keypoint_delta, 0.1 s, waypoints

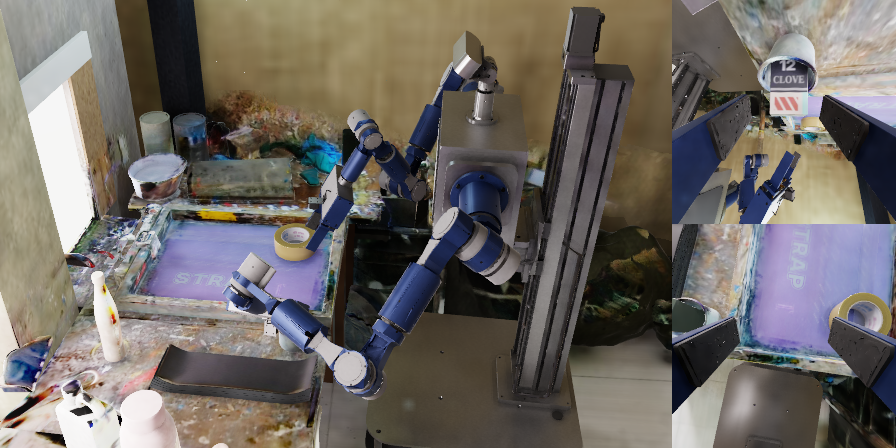R -60 1069 1515, -47 88 -2, -4 0 100, 86. L -109 1119 1268, 27 72 64, -95 7 32, 68. Camera 1367, 0 56 83, 100 0 0

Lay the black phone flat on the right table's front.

R499500500501500499500501499 L494478484499500499500500500
